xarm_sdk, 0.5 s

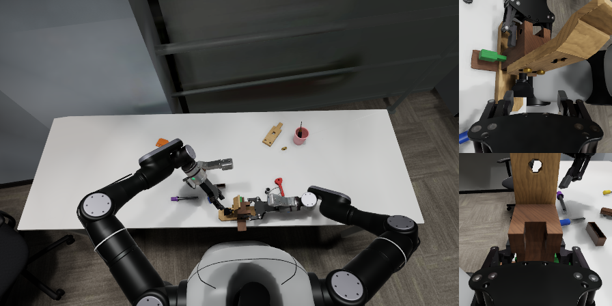R 303 -30 86, -1 97 -25, 100 1 -1, 48. L 325 73 147, -48 -51 -72, -83 0 55, 53. Camera 59 29 1159, 43 0 -90, -5 -100 -2
right.set_servo_cartesian([303.3, -29.8, 86.4, -178.7, -75.4, 89.3])
right.set_gripper_position(616)
left.set_servo_cartesian([325.1, 72.8, 146.6, 142.3, -24.8, -71.9])
left.set_gripper_position(678)

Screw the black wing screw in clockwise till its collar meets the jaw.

right.set_servo_cartesian([303.2, -29.8, 86.4, -178.9, -75.4, 89.4])
right.set_gripper_position(62)
left.set_servo_cartesian([311.3, 86.5, 130.0, 132.5, -40.8, -54.9])
left.set_gripper_position(683)
